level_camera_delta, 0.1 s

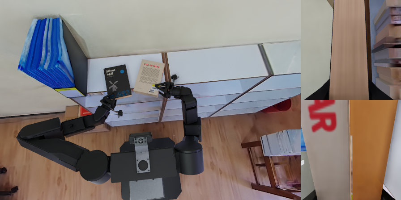R 31 897 372, -97 0 22, 0 100 0, 51. L -214 908 340, 48 0 88, -1 100 0, 27. Camera 1212, -1 95 31, 100 1 0

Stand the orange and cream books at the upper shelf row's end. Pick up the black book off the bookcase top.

R499497499501500501458 L500497499500500500473
